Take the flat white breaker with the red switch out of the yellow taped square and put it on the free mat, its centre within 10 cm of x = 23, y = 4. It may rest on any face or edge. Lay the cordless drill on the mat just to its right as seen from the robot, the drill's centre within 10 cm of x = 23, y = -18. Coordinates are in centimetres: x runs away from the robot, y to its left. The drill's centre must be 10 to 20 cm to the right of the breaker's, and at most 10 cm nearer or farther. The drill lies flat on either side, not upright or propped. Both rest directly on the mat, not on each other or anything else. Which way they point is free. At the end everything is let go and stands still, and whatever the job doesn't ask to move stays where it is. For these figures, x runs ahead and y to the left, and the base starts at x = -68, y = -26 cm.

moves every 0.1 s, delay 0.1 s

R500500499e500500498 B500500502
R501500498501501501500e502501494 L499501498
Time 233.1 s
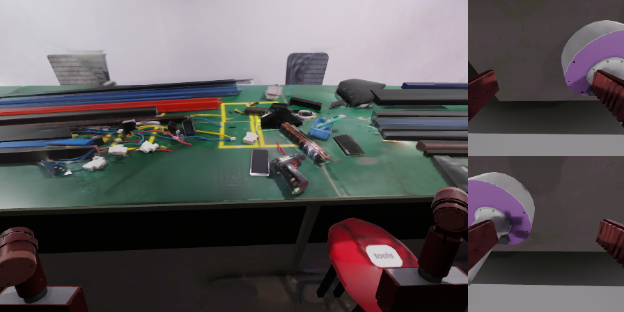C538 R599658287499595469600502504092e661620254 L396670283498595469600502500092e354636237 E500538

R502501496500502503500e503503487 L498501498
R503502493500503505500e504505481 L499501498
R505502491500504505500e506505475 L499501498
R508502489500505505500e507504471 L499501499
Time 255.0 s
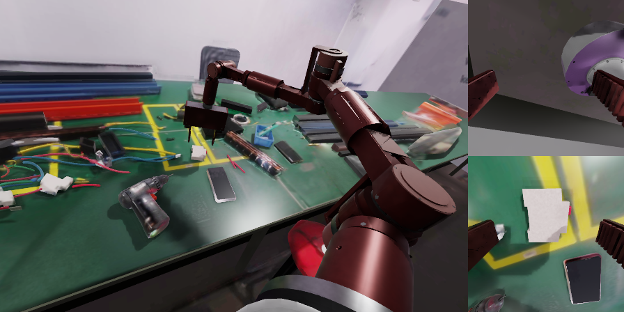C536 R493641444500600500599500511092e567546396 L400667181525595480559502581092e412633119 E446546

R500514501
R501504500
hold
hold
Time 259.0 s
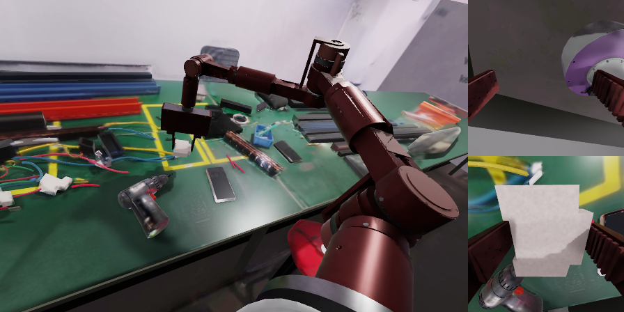C536 R476634416500600501599500512061e562541395 L400667180525595480559502581092e412633119 E446546

R469499449
R468499449499499499490
R468499449
R468500449
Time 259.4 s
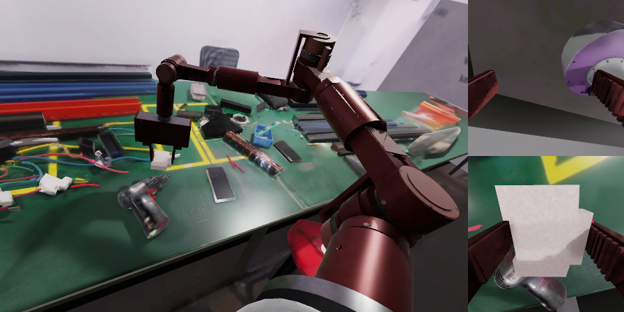C536 R463633394500600500599500512061e551539393 L400667180525595480559502581092e412633119 E446546

R469500448
R469499448
R468499449
R468499448
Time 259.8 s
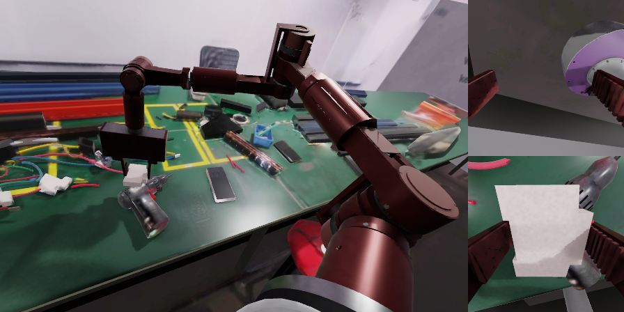C536 R450633372501600500599499512061e536539389 L400667180525595480559502581092e412633119 E446546

R469500448
R469501448e460508481
R476516459e467515485
R483531471
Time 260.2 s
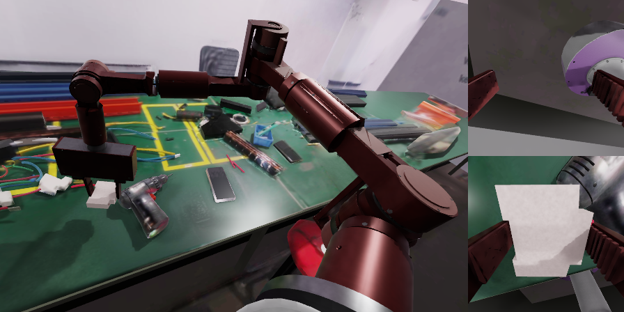C536 R437634349500600500599500513061e520541382 L400667180525595480559502581092e412633119 E446546

R492535485
R498536496
R500529499
R501523499
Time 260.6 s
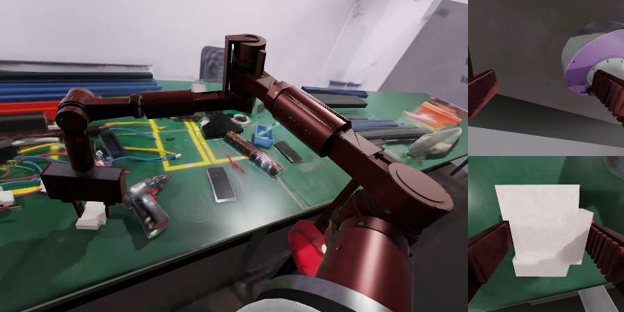C536 R434648344501600500599499513061e513548379 L400667180525595480559502581092e412633119 E446546

R500515500
R500509500
R500504500
hold
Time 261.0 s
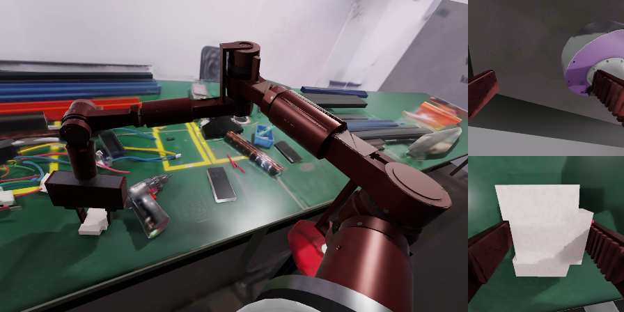C536 R434654344500600500599500513061e513551379 L400667180525595480559502581092e412633119 E446546

hold
hold
R500500500500500500518
R500500500500500500518
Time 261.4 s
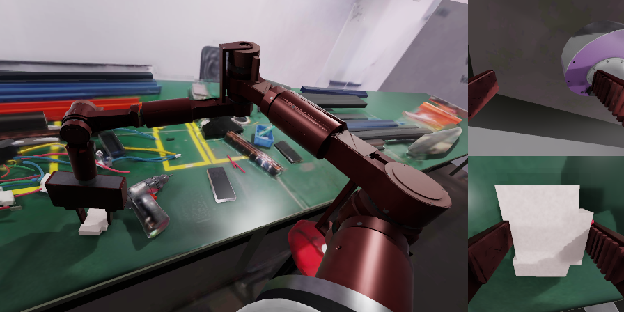C536 R434654344500600500599500513065e513552378 L400667180525595480559502581092e412633119 E446546

R500500500500500500512
hold
hold
hold
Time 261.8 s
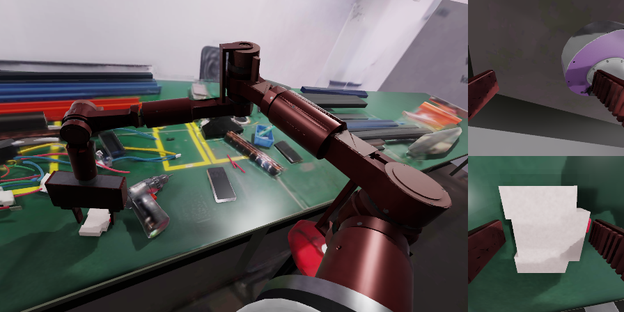C536 R434654344500600500599500513078e513550379 L400667180525595480559502581092e412633119 E446546

R500486500
R500472500
R500454500
R500440500
R498449501
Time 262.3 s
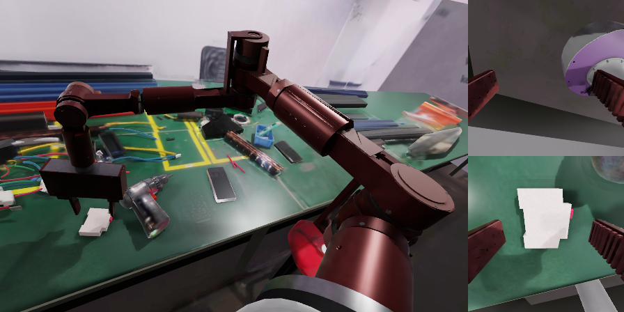C536 R434640344501600500599499513078e514545379 L400667180525595480559502581092e412633119 E446546

R499464501
R500482500
R500495500
hold
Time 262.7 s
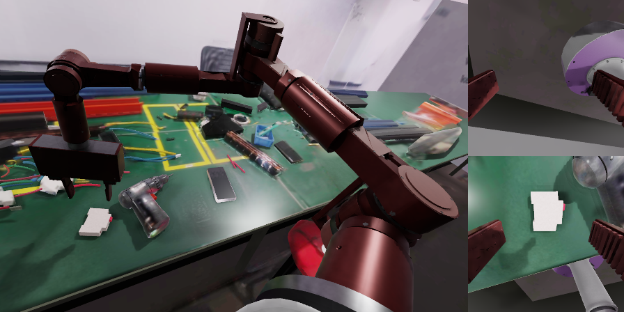C536 R434627344500600500599500513078e516538378 L400667180525595480559502581092e412633119 E446546

hold
hold
hold
hold
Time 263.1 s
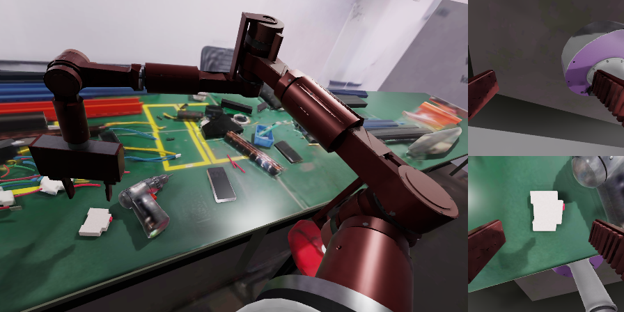C536 R434627344500600500599500513078e516538378 L400667180525595480559502581092e412633119 E446546

hold
hold
hold
hold
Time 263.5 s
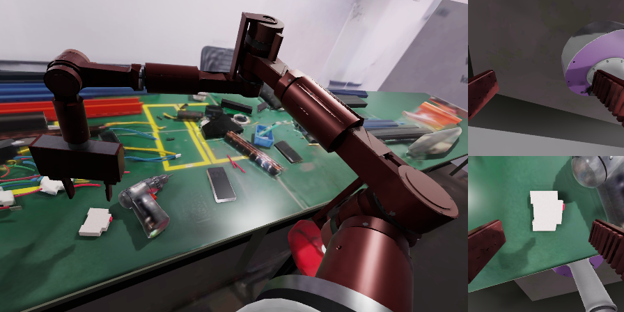C536 R434627344500600500599500513078e516538378 L400667180525595480559502581092e412633119 E446546

hold
hold
hold
hold
